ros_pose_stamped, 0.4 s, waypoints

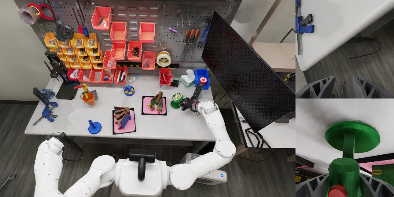R 604 -263 79, 54 58 -61, -78 61 -12, 34. L 173 603 153, 36 45 -81, -40 -71 -58, 21. Camera -113 -34 1198, 54 3 -84, 7 -100 1
right_pose: {position: {x: 0.6040, y: -0.2631, z: 0.0786}, orientation: {x: -0.416, y: 0.795, z: 0.143, w: 0.417}}
right_gripper: {position: 0.0339}
left_pose: {position: {x: 0.1727, y: 0.6030, z: 0.1530}, orientation: {x: -0.917, y: 0.256, z: -0.119, w: 0.281}}
left_gripper: {position: 0.0211}

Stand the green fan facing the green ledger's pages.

right_pose: {position: {x: 0.6071, y: -0.2563, z: 0.0826}, orientation: {x: -0.458, y: 0.831, z: 0.072, w: 0.308}}
right_gripper: {position: 0.0000}
left_pose: {position: {x: 0.1727, y: 0.6029, z: 0.1530}, orientation: {x: -0.918, y: 0.256, z: -0.119, w: 0.281}}
left_gripper: {position: 0.0223}
